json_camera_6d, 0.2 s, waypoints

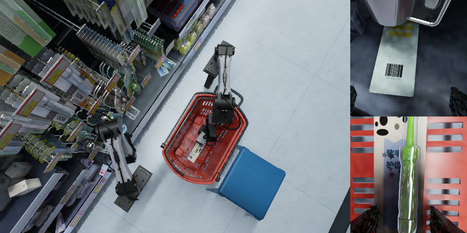R 195 138 1412, -13 49 86, -84 -51 17, 50. L -369 183 1233, -73 -3 68, 19 -97 17, 90. Camera 1488, 0 -19 -98
{"right": {"position": [0.195, 0.138, 1.412], "rotation": [-0.524, 0.700, -0.484, -0.841, -0.515, 0.166], "gripper": 0.050}, "left": {"position": [-0.369, 0.183, 1.233], "rotation": [-0.651, -0.250, -0.716, 0.189, -0.968, 0.166], "gripper": 0.090}}

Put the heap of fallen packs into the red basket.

{"right": {"position": [0.200, 0.143, 1.411], "rotation": [-0.523, 0.694, -0.495, -0.846, -0.497, 0.196], "gripper": 0.050}, "left": {"position": [-0.368, 0.192, 1.231], "rotation": [-0.648, -0.261, -0.715, 0.183, -0.965, 0.187], "gripper": 0.090}}
